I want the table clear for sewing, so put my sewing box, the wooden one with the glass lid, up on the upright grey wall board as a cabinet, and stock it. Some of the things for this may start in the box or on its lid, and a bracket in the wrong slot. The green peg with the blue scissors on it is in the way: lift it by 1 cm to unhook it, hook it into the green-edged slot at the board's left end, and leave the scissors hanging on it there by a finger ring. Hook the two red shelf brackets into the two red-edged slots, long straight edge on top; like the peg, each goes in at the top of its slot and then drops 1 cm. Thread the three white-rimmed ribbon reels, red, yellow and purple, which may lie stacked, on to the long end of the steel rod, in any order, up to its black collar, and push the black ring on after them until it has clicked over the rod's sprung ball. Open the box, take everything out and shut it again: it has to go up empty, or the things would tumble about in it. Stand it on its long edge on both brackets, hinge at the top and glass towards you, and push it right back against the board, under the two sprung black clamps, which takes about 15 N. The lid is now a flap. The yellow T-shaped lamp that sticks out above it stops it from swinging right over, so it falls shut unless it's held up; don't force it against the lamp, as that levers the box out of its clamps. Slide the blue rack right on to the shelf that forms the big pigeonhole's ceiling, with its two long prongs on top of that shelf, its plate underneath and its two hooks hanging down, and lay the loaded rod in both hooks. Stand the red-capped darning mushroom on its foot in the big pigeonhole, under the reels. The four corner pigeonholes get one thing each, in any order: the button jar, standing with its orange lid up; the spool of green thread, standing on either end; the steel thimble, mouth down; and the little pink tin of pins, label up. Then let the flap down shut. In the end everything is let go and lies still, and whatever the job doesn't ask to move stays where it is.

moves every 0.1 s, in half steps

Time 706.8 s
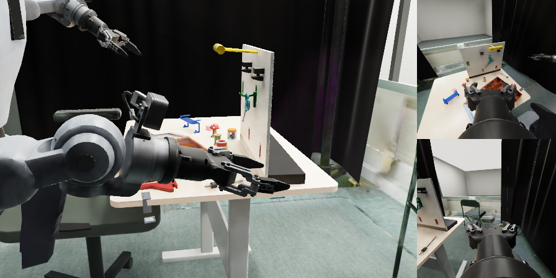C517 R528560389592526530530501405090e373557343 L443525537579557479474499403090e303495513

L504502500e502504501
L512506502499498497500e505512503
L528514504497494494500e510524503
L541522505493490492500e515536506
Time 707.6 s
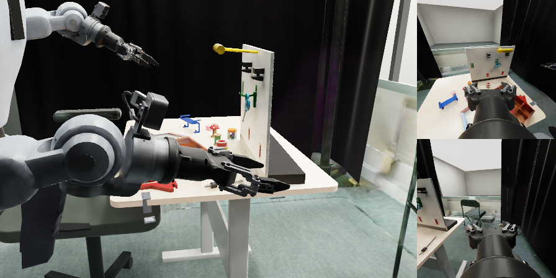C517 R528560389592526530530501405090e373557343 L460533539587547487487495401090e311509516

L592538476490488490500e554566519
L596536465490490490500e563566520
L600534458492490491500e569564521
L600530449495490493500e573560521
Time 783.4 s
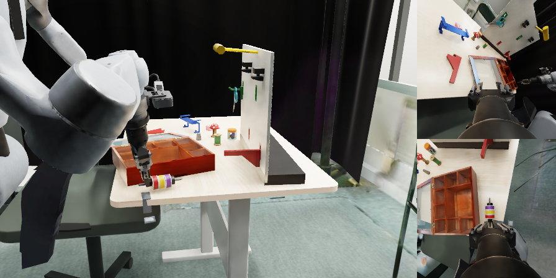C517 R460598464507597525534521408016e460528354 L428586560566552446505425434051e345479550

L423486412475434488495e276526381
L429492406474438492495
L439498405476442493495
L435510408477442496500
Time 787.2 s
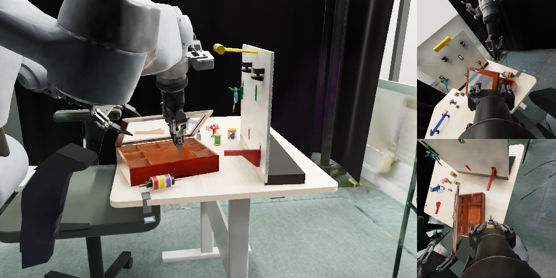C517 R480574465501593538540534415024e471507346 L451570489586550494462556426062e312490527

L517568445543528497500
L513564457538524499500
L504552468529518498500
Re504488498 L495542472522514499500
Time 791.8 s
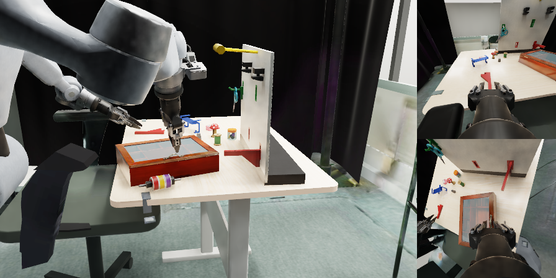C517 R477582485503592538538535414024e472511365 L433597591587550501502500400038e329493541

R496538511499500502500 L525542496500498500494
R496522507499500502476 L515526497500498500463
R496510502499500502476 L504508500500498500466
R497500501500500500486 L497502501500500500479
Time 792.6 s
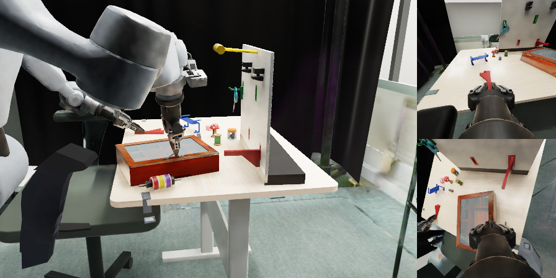C517 R477586486502593538538534414008e471512366 L436601590587550502502500400014e331497541

hold
hold
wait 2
R478500490500492500493 L500482500
R456500480500486500493 L500462500
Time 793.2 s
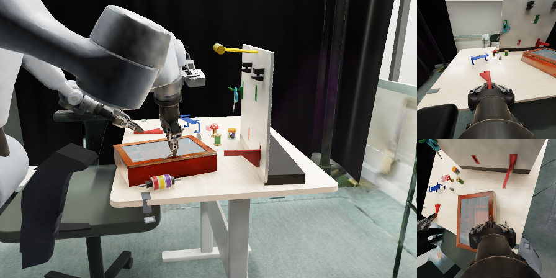C517 R474586486501592538541534415008e471512366 L435600590586551502503499400014e330495541

R446500474500482500493 L504446500
R448498475500482500493 L510442499
R454498476500484500493 L508442498
R459498479500486500493 L508442498
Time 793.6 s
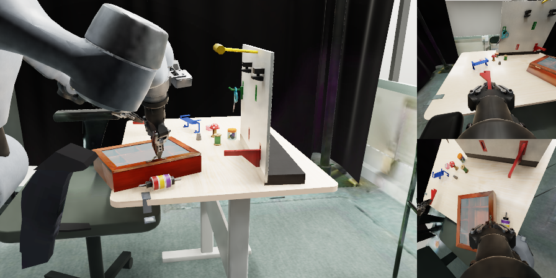C517 R464586481497593538550534421008e471512361 L435589590586551502503499400014e327488541

R476498489500492500493e505486491 L506462501
R493498496e505488499 L504484500
L504494498
L504496498
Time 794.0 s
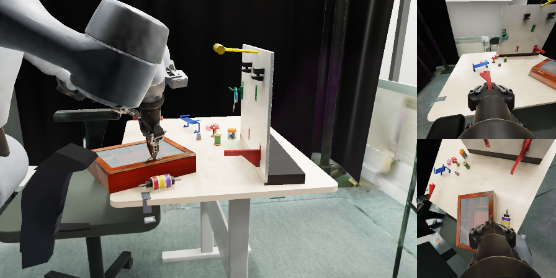C517 R462586480496593538552534422008e472511361 L435587591586551502503500400014e326486540

L505494499
L505494499
L505494499
hold
hold
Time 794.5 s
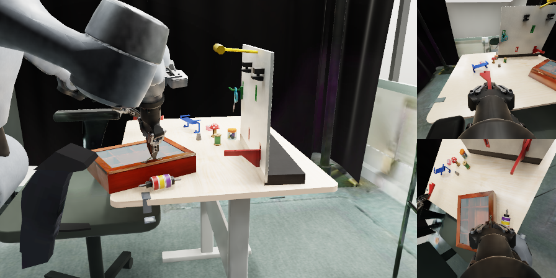C517 R462586480496593538552534422008e472511360 L436586590586551502503500400014e327486540

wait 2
R502500501500500500515 L535498467478500499490
R502500501500500500515 L570496434455500497490
R504474489502502501512 L594492416447502495490
R506450478503504499500 L592494416447500495490
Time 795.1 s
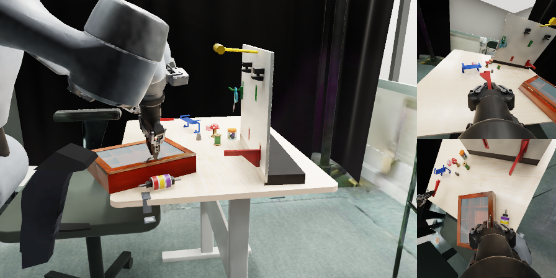C517 R463583478496592538551534421021e471510357 L449585578588547488504469405014e332489543

R519444474517516498506 L586498418446500497490
R524456474532524497506 L586498418446502497490
R530472464538534499510 L587496421448502498490e546552508
R526474467542538499508 L587496421448500498490e540568498
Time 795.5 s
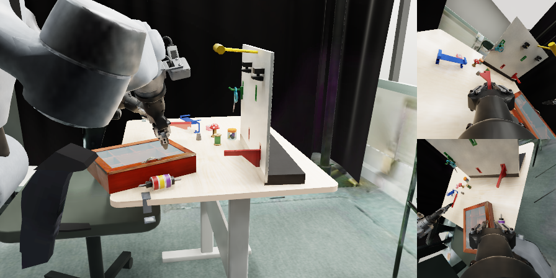C517 R472573472509581558536551422030e465512338 L467584561588538471503435424014e342497546

R527476465545540498511 L590492420446498497490
R527478465545540498508 L588494419445500496490
R529480466545538498511 L590492420446500494490
R531480467545538498508 L590492423447498495490
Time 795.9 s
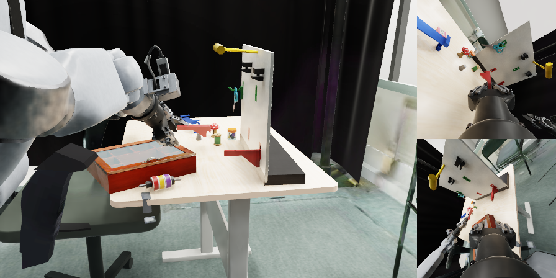C517 R481567466532557575517575436042e450519319 L484583545589522460502410456014e350514542

R532482465545540498511 L590492423446498497490
R532482465545540498508 L589492422446498497490
R533486463544540500511 L586494430451498497490e569560473
R537486464544542500508e419560493 L582496434455500497490e573546477
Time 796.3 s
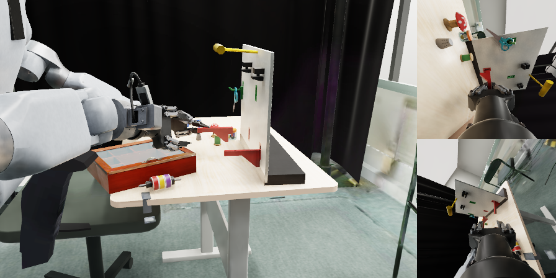C517 R490560458557530577504592461055e435528312 L501580530590504457500400492014e361529535

R540488463542542499511e413570508 L568504461475502499490
R537488464545542498507 L557510484491500499490
R541488461545542498511 L532504504
R541492461544542500508 L511502501e519480520
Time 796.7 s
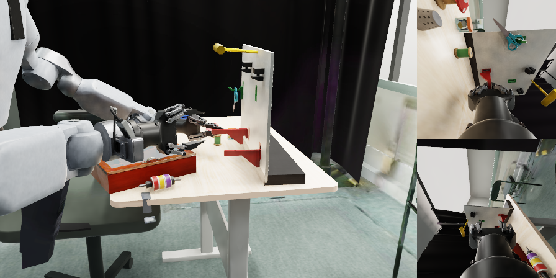C517 R499555451579504562500600494067e420541316 L511581526590499457499400500014e370534533

R525500477525524501505e426556541 L497504501e510476522
R506512494506506501500e452528519 L497506498
R501508494
hold
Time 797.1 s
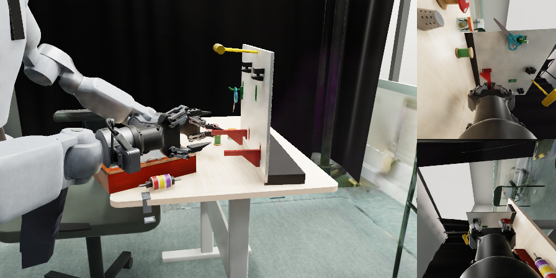C517 R501555448582500557500600500069e412546320 L510581526590500457500400500014e371531535

R496504502
R496502502
hold
hold
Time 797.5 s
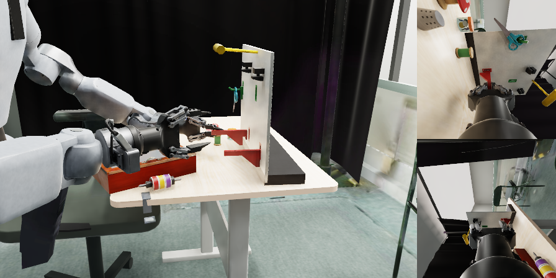C517 R501555449582500557500600500069e412547320 L510582526590500457500400500014e371531535

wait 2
L503498502499500502490
L507498504498498503490
L506498501
L502496497e502490508
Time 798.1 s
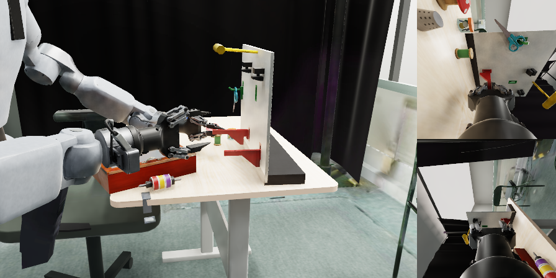C517 R500555449582500557500600500069e412547321 L511581527591501458501400501014e371531535

Le502490508
hold
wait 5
L502500501
L504502500
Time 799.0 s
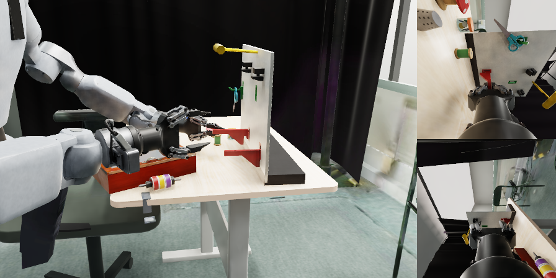C517 R500555449582500557500600500069e412547321 L512581527591501458501400501014e372529537

L504502500
L503502499e511484513
L503502499e512480516
L502504501
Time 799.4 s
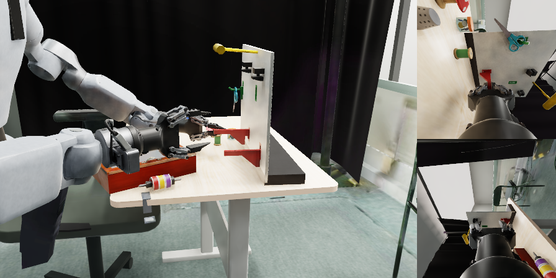C517 R500555449582500557500600500069e412547321 L512581527591501458501400501014e374528538

L503502502
hold
L504502500
L504502500e512486511
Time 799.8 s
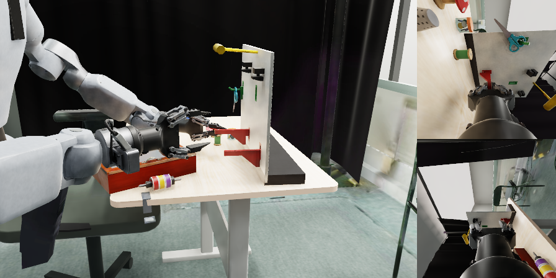C517 R500555449582500557500600500069e412547321 L513581527591500458501400501014e374527538

Le509484512
hold
hold
hold
L503500502
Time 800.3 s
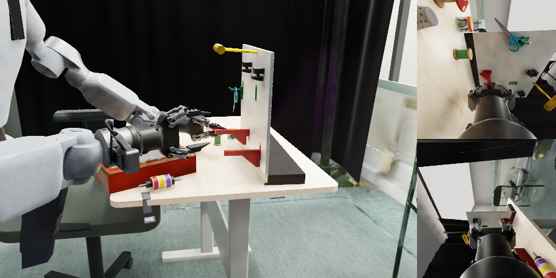C517 R500555449582500557500600500069e412547321 L514581527591501458501400501014e376526539

L511500501501500503490
L515500502500498504490
L513498501
L507502500e514490508
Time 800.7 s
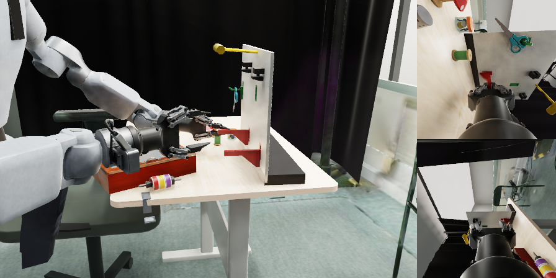C517 R500555449582500557500600500069e412547321 L516581527591502458503400501014e377526540

L504508500e517490507
L500514500
L499512502
L500512500
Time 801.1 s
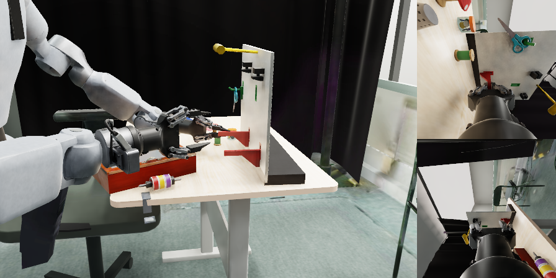C517 R500555449582500557500600500069e412547321 L516583527591502458503400501014e379525540

L500512500
L500508500
L500504500e507492504
L500504500e506492506
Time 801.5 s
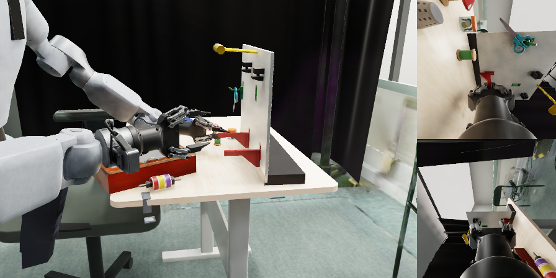C517 R500555449582500557500600500069e412547321 L516584527591502458503400501014e380525540

L500504500
L500504500
L500504500
L500504500
L500504500
L500504500499500502517
L500506500499500502517
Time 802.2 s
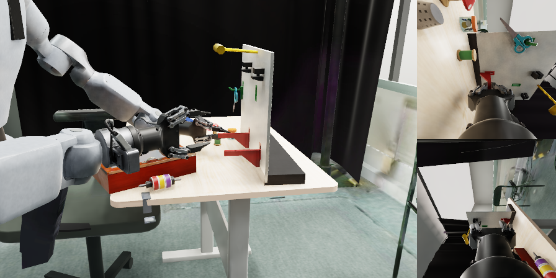C517 R500555449582500557500600500069e412547321 L516584527591502458503400501020e379524541

L471502514500500500515
L444498526
L422490543
L420476547e459440536
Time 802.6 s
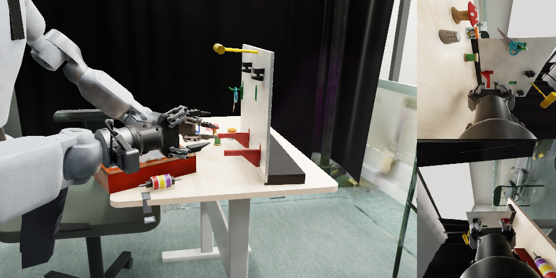C517 R500555449582500557500600500069e412547321 L505582533591502459503400502030e374519544

L418466547e458428538
L412470542
L405478522
L400484505
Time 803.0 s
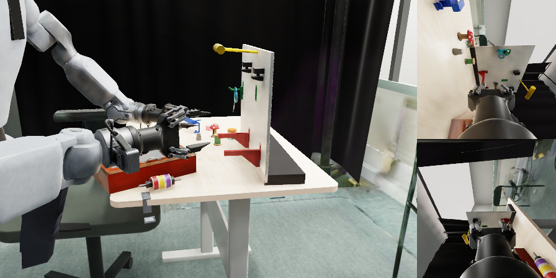C517 R500555449582500557500600500070e412547321 L487576541591501459502400501030e366505550

L394496481499502502510
L391502470499502502510
L387508463499500502512
L389506464499500502507
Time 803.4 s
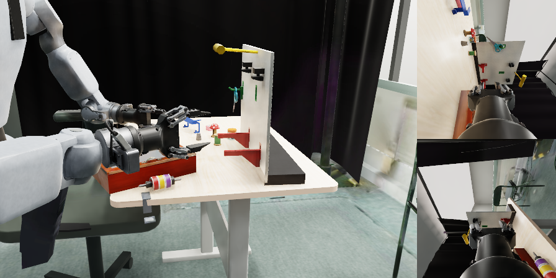C517 R500555449582500557500600500070e412547321 L466575536591501459501400500042e360493553

L388506461499500502510
L389506464499500502507
L389506464499500502510
L390506467499500502507
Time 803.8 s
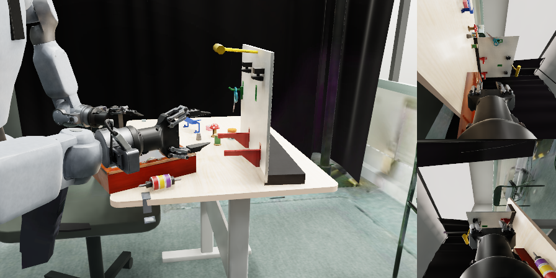C517 R500555449582500557500600500070e412547321 L444575529591500459500400500054e358487554

L390504467499500502510
L390506467499500502507
L394506467499500502509e440502484
L399506467500498500506
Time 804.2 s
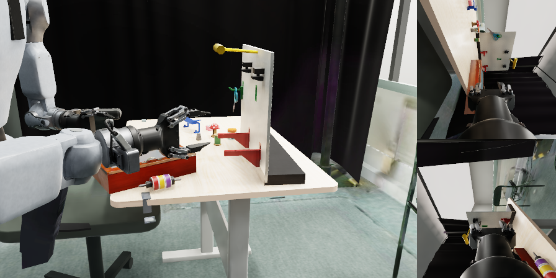C517 R500555449582500557500600500070e412547321 L423576522591500458500400500065e352486552

L416512470501496498510e404516466
L432524470500496500507
L463534465500498500510
L475542458500498500507
